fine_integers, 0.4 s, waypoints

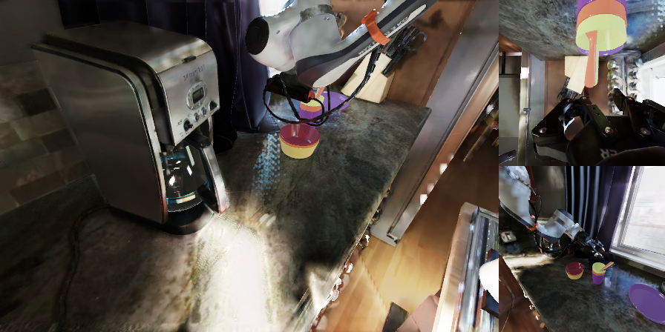R 620 -194 204, 2 -92 -39, 100 1 2, 45. Camera 258 541 428, 52 -60 -61, -75 -67 1
62027,-19404,20430,14943,14936,-9680,4488

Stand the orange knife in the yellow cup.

61487,-15775,25827,15039,15074,-9875,4446
